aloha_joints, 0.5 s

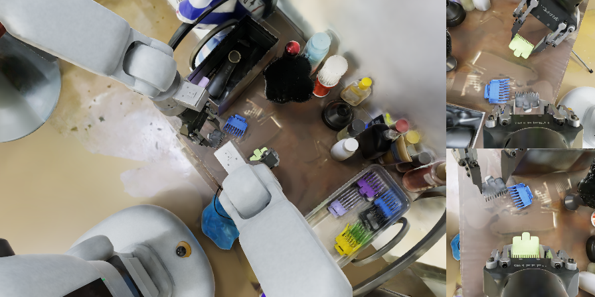R joints -137 -84 79 101 89 -39 8, 467 66 46, 34 20 -92, 94 -1 35, 48. L joints 118 39 -47 -115 -86 19 13, 404 173 51, 18 -41 -89, -88 -47 3, 43. Camera 306 -6 962, 11 15 -98, 82 -57 0
[2.057, 0.678, -0.817, -2.014, -1.496, 0.325, 0.221, 0.42, -2.400, -1.463, 1.387, 1.765, 1.549, -0.683, 0.138, 0.47]

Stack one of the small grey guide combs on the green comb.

[2.057, 0.678, -0.817, -2.014, -1.496, 0.325, 0.221, 0.30, -2.273, -1.600, 1.238, 1.764, 0.600, -0.387, -0.380, 0.36]
